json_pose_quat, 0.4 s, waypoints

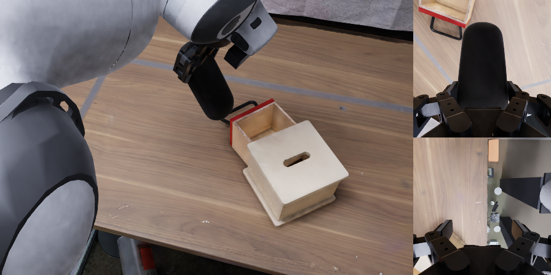R 321 -248 298, -3 1 -100, -100 2 3, 85. L 549 202 265, 13 28 -95, -91 42 0, 67. Camera 2 48 858, 55 14 -83, 24 -97 0
{"right": {"position": [0.321, -0.248, 0.298], "rotation": [0.006, 0.699, -0.715, -0.012], "gripper": 0.085}, "left": {"position": [0.549, 0.202, 0.265], "rotation": [0.133, -0.533, 0.831, 0.084], "gripper": 0.067}}

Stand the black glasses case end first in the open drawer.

{"left": {"position": [0.592, 0.081, 0.250], "rotation": [0.314, -0.355, 0.871, 0.128], "gripper": 0.027}}
